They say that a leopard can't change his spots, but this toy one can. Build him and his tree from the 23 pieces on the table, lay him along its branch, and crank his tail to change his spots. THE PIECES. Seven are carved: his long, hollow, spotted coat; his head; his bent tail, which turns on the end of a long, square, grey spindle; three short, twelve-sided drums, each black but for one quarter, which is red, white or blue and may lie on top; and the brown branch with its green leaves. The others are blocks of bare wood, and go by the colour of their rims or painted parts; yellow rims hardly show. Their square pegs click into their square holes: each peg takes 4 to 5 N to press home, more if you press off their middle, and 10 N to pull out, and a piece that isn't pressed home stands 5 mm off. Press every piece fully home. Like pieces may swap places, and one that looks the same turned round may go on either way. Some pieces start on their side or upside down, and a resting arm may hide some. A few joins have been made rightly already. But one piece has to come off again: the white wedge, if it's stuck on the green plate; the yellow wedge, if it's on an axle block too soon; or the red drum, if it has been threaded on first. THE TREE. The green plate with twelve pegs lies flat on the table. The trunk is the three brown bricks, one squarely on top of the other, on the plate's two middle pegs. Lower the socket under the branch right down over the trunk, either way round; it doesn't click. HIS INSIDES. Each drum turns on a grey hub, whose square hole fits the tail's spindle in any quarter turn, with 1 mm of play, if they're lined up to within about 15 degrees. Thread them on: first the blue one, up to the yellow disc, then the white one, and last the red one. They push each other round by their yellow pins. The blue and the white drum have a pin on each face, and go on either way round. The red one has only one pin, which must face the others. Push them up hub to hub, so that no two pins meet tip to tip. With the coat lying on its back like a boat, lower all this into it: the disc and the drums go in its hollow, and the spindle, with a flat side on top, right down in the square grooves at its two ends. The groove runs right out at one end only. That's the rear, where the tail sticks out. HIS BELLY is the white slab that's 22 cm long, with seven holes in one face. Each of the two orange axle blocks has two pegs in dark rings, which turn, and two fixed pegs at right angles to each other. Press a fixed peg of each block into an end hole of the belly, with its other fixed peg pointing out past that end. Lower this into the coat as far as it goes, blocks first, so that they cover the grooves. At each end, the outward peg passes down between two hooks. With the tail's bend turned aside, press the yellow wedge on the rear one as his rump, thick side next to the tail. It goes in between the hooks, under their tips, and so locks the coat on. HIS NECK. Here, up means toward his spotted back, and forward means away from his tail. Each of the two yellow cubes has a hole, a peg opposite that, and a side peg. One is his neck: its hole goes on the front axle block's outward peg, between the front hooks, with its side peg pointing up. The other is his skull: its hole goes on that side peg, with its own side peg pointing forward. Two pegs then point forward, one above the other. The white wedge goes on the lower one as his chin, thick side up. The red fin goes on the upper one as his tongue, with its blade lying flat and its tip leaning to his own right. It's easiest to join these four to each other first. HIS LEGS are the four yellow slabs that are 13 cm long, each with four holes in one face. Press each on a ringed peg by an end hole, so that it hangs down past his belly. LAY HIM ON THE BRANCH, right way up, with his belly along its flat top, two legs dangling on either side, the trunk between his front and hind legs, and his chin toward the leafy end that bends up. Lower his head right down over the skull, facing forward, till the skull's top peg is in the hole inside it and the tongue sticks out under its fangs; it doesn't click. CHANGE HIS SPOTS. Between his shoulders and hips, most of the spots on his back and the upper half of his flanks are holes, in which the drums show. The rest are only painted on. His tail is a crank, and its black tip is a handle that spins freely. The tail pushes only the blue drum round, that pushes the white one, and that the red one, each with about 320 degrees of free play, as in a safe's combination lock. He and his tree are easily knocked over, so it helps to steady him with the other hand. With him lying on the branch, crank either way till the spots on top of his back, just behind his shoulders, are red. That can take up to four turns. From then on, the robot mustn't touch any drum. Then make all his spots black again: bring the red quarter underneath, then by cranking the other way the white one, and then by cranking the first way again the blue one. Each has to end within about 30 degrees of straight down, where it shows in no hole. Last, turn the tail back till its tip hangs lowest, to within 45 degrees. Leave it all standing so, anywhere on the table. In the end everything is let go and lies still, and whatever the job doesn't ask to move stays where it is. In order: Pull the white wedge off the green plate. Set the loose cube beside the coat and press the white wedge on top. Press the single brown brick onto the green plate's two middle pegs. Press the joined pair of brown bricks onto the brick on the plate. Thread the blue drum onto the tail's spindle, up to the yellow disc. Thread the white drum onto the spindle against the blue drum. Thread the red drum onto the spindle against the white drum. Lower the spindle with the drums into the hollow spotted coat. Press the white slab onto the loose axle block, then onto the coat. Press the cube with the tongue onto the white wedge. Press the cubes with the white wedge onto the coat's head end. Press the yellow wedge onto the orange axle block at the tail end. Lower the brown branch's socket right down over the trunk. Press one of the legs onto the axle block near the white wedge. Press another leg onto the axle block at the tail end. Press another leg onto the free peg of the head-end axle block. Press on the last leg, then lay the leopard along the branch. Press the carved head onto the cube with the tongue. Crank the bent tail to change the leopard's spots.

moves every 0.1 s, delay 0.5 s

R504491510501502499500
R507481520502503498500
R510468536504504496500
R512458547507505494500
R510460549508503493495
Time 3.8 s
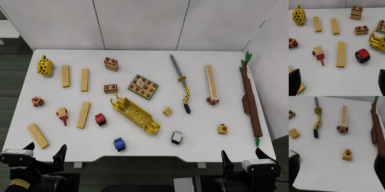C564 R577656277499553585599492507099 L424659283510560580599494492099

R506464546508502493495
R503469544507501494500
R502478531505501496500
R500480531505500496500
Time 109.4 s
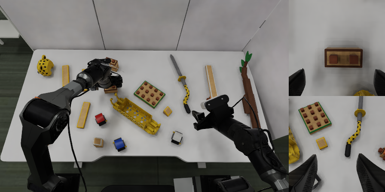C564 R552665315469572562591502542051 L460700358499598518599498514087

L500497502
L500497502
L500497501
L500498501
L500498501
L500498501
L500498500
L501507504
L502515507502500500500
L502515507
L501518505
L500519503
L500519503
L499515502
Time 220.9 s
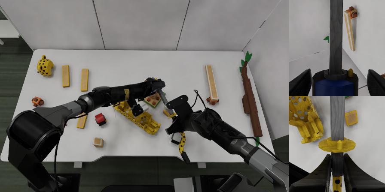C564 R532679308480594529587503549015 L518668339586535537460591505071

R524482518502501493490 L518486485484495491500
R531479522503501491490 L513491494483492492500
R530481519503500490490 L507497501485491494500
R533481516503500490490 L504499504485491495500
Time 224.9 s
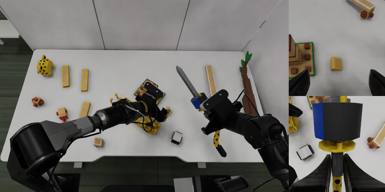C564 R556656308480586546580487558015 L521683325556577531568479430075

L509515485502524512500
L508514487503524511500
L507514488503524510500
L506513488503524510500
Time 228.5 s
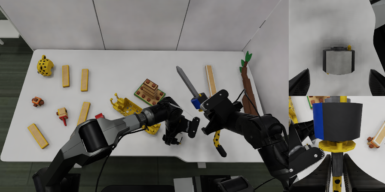C564 R556656308480586546580487558014 L536701300517598487461494408075

L498502499
L498502499
L499501499
L499501500
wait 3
L504510499501500500500
L507516498503501499500
L509520498503501498500
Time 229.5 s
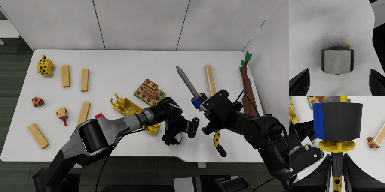C564 R556656308480586546580487558014 L535701300516598486461494408075

L508515499503501498500
L507512500503500498500
L507510500
L507509499
L506508499
L505508500
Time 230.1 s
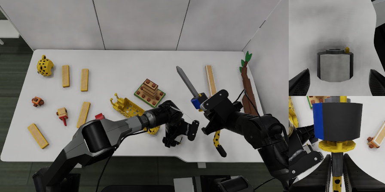C564 R556656308480586546580487558014 L536706299515598487460494409075

L505508500
L504508500
L504506501
L503503501
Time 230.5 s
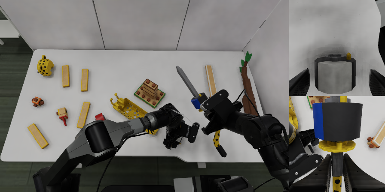C564 R556656308480586546580487558014 L538710298516598487460495409075

L503501501
L503500501
L503500501
L503500501
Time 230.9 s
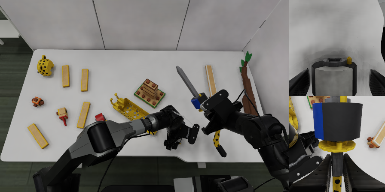C564 R556656308480586546580487558014 L538712298516598488460495409075

L502500501
hold
hold
hold
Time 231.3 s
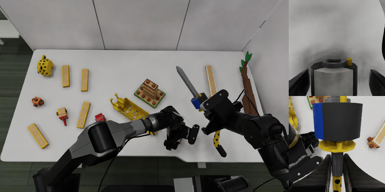C564 R556656308480586546580487558014 L538713298516598488460495409075

hold
hold
L500498503499500500500
L500496506
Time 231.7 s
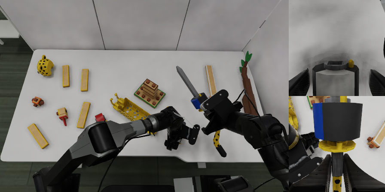C564 R556656308480586546580487558014 L539713298517598489460496409075

L501496506499499499500
L501495506
L501495505
L501495503
L501495502499500499460
L501495502499500499460
L501495502499500499460
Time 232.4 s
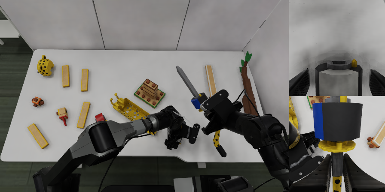C564 R556656308480586546580487558014 L539713299517598489460497408075

L501495502499500499460
L501496502499500499460
L501496502499500499460
L501496502
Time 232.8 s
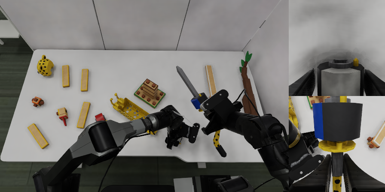C564 R556656308480586546580487558014 L539713299517598489461497408056

L501496502
L501496502
L501497501
L501498501
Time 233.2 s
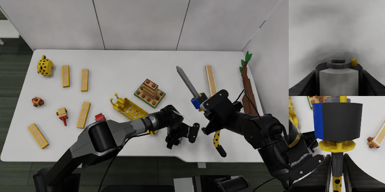C564 R556656308480586546580487558014 L539713299517598489461497408052

L501498501
L501498501
hold
hold
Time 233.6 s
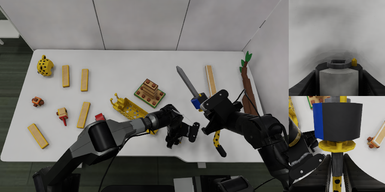C564 R556656308480586546580487558014 L539712300518598488461496408052

hold
L498485499499500501490
L495472497498499502490
L494472512501496501490
L494476529506492499490
L494483542510489498490
L495489535509491498490
L496489536509491497490
L497486539511491496490
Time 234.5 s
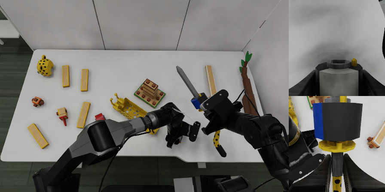C564 R556656308480586546580487558014 L539709299516598486460494408052

L496484544512490496490
L497486537510492496490
L496485538510492496490
L495484540511491495490
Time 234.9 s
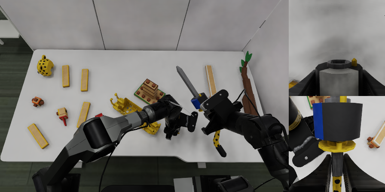C564 R556656308480586546580487558014 L536705308517598493468499405052

L494482545513490495490
L495484536511492495490
L494483537511492495490
L493481539512492495490
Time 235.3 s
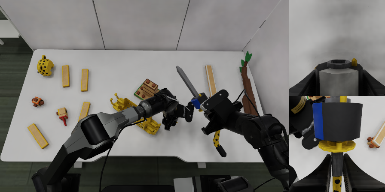C564 R556656308480586546580487558014 L534703321519598505477509403052

L490479543513491495490
L493481535511493496490
L492479535511493495490
L491477537512493494490
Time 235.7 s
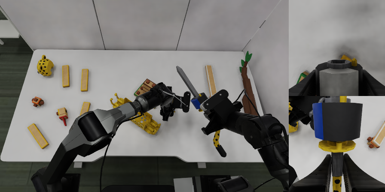C564 R556656308480586546580487558014 L532700333521596516486519403052

L489475542513492494490
L491478534511493495490
L490477533511493495490
L487475536512493495490
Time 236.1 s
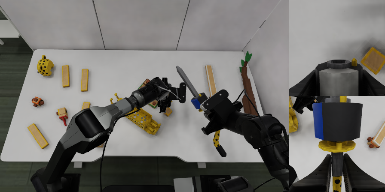C564 R556656308480586546580487558014 L529698344522594527495529404052

L487471539513493494490
L490474532511495495490
L486473534512494495490
L485471535513494495490
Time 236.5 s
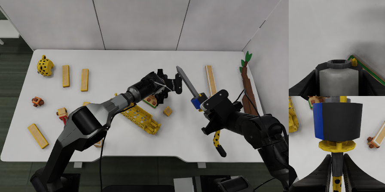C564 R556656308480586546580487558014 L525694355522590538503538408052

L482469538514493494490
L485474531511495495490
L481467536514494494490
L476459544517493493490
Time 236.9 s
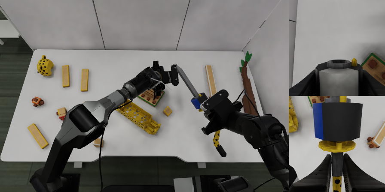C564 R556656308480586546580487558014 L522689364523585548510547412052

L471450549520492492490
L467446551522493492490
L463443549522494492490
L464441545523495493490
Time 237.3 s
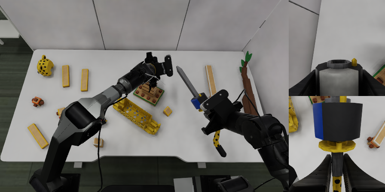C564 R556656308480586546580487558014 L516684376522579558518555418052

L473439534524501496490
L483438524524507499490
L499444509523514503490
L509453498521517506490
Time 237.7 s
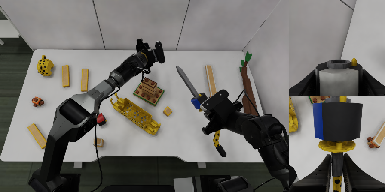C564 R556656308480586546580487558014 L506673391521565573528567432052

L517463488518519509490
L522468482517519510490
L525472478516520511490
L527473475515520510490
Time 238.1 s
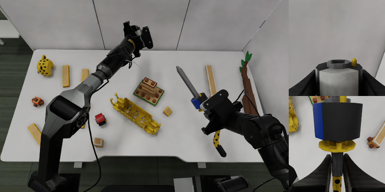C564 R556656308480586546580487558014 L496656404522546586531580449052

L528475471516520511490
L529476468515520510490
L529478464516521510490
L529479462516521510490
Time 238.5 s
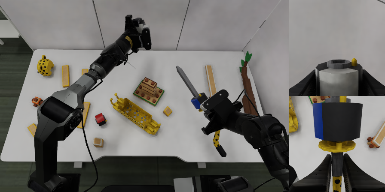C564 R556656308480586546580487558014 L500646402536533588514591460052

L528480460516521510490
L527481458516520508490
L526482456516521508490
L525483454517521508490
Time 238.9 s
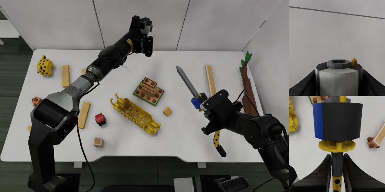C564 R556656308480586546580487558014 L507640394550524583497597474052

L523484452516521507490
L522486450516521507490
L516490462511515504490
L514492463511514504490
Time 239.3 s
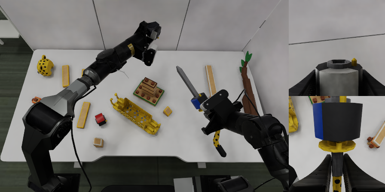C564 R556656308480586546580487558014 L515635383564517575482598493052

L513493463511514503490
L512493465510513503490
L512494467508511502490
L511496471506509502490
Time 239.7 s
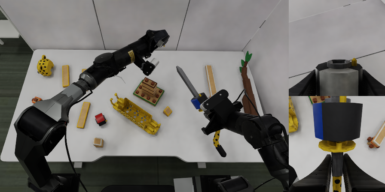C564 R556656308480586546580487558014 L520631372576512564475596511052

L510498474505508501490
L509498477504507500490
L508498481503505500490
L507498484501504499490
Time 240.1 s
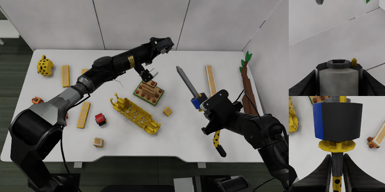C564 R556656308480586546580487558014 L524629361584508553474593527052

L507498485500503499490
L507499485
L508499485
L506499488
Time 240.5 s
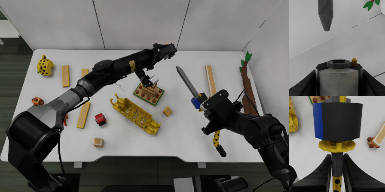C564 R556656308480586546580487558014 L526630355587508549473590533052

L504498491
L502498493
L501498494
L501498494
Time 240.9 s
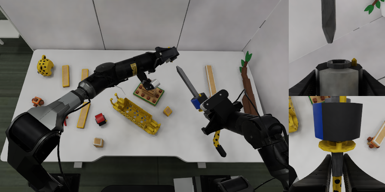C564 R556656308480586546580487558014 L527630353588508547474590534052

L502497494
L502497494
L501497494
L502497494
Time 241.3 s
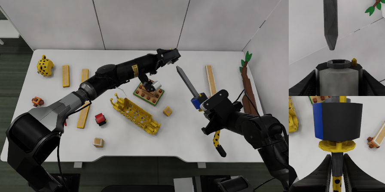C564 R556656308480586546580487558014 L528631351588507547474590535052

L502497494
L501497494
L501497494
L502497494
L502497494
L502497494
L501497494
L501497494
L501498494
L501498495
L502498495
L502498495
L501498495
L501498496
L501498496
L501498496
L501498496
L500497493501501498490
L499496491501501497490
L499495490502502496490
L500494491502502497490
L501497493
L502499495500500499490
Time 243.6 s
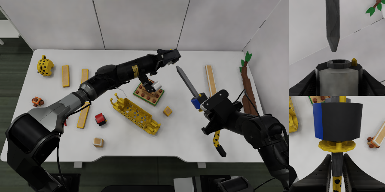C564 R556656308480586546580487558014 L529630351588507547474590535052

L503501495
L503500495
L502500497
L501500498
